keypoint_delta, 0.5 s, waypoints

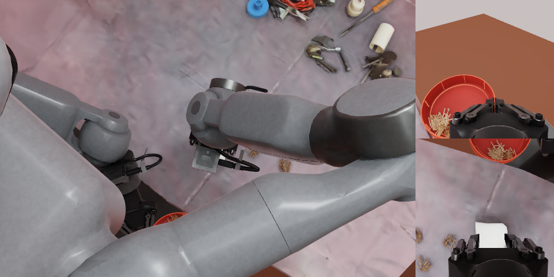R 11 1218 213, -1 100 2, -97 -1 24, 46. L -118 1265 -3, 28 58 -77, -95 4 -31, 4. Camera 1250, 0 98 19, 100 0 0

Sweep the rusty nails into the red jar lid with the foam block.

R525516575459499519544501487 L500500500504500502496501499
